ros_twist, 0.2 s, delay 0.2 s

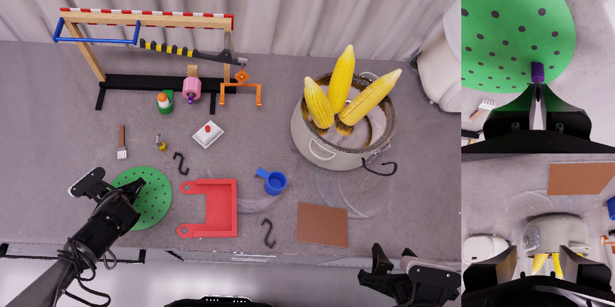R 203 -329 168, 80 -10 -59, 13 99 1, 54. L 320 279 47, 32 38 -86, -75 67 1, 5. Camera 139 0 772, 40 -1 -91, 3 -100 2

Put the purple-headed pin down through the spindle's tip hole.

right_twist: {linear: {x: 0.154, y: 0.117, z: 0.077}, angular: {x: 1.04, y: 0.08, z: -0.06}}
right_gripper: {position: 0.054}
left_twist: {linear: {x: 0.001, y: 0.002, z: 0.070}, angular: {x: -0.01, y: 0.00, z: -0.01}}
left_gripper: {position: 0.000}
